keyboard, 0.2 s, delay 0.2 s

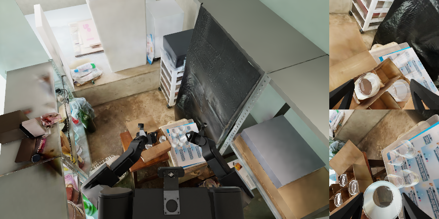R 177 1157 564, -47 65 60, 81 59 -1, 50. L -67 1162 581, 43 53 73, 88 -42 -21, 74. Camera 1289, 1 84 55, 100 -2 0

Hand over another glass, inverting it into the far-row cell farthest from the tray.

R> a18 r10 w2 q1 j8 x11 L> a2 r6 s3 k1 q2 l8
